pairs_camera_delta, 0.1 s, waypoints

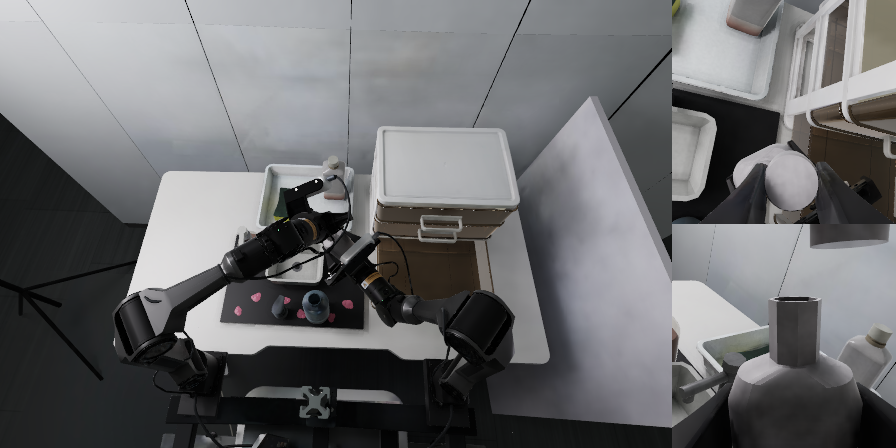R 0 44 926, -58 -64 51, 73 -68 -3, 60. L -22 -2 841, 31 -13 94, 89 -31 -33, 26. Camera 1047, -1 -46 -89

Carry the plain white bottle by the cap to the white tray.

R: position x=+2 y=-5 z=-4 rotation rx=+0.9 ry=-0.8 rz=+1.2 grip=-40 | L: position x=-9 y=+8 z=+3 rotation rx=-1.1 ry=-3.9 rz=+2.9 grip=-26
